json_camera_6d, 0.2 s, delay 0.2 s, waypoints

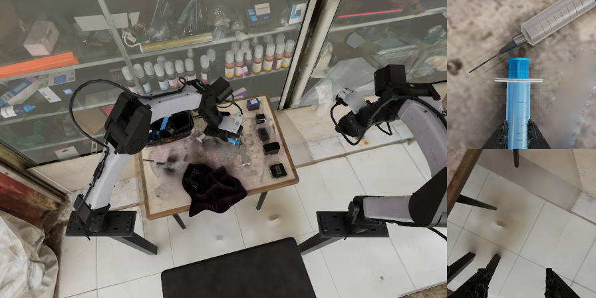R 376 -73 808, -23 18 96, 78 -56 29, 41. L 10 -42 959, 40 57 72, -40 81 -43, 14. Camera 837, -1 -48 -88
{"right": {"position": [0.376, -0.073, 0.808], "rotation": [-0.585, -0.811, 0.009, 0.777, -0.557, 0.294], "gripper": 0.041}, "left": {"position": [0.010, -0.042, 0.959], "rotation": [0.827, 0.117, -0.550, -0.399, 0.811, -0.428], "gripper": 0.014}}

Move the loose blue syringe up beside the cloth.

{"right": {"position": [0.375, -0.073, 0.807], "rotation": [-0.585, -0.811, 0.020, 0.779, -0.554, 0.293], "gripper": 0.040}, "left": {"position": [0.003, -0.044, 0.943], "rotation": [0.830, 0.113, -0.545, -0.399, 0.805, -0.439], "gripper": 0.000}}
